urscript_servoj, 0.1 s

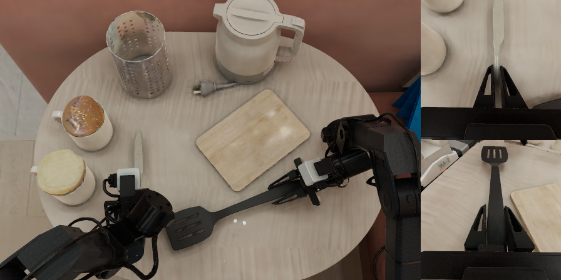R joints 8 141 -85 56 65 -121, 308 -128 45, -32 87 -37, 93 36 5, 25. L joints -43 109 -31 -22 31 -37, 299 165 38, 66 6 -75, 7 -100 -2, 11. Camera 73 9 1004, 34 0 -94, 1 -100 0
servoj([0.1464, 2.4671, -1.4776, 0.9850, 1.1353, -2.1147]) # right
rq_move(193) # right
servoj([-0.7479, 1.9060, -0.5323, -0.3788, 0.5401, -0.6413]) # left
rq_move(226) # left

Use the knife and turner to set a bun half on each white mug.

servoj([0.1333, 2.4996, -1.4700, 1.0240, 1.1166, -2.1709]) # right
rq_move(255) # right
servoj([-0.7416, 1.9460, -0.5262, -0.4265, 0.5265, -0.6420]) # left
rq_move(255) # left
